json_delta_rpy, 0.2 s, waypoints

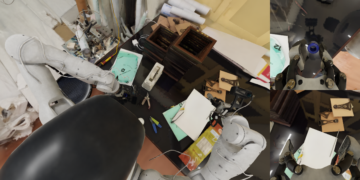R 560 -353 214, 78 21 -59, 26 -97 0, 120. L 286 112 43, 14 -31 -94, -90 -43 0, 29. Camera 179 -47 786, 23 16 -96, 59 -81 1

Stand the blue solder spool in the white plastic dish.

{"left": {"position": {"x": -26.2, "y": -61.6, "z": 3.4}, "rotation": {"roll": 0.0, "pitch": -0.1, "yaw": -9.9}, "grip": 0.00}}
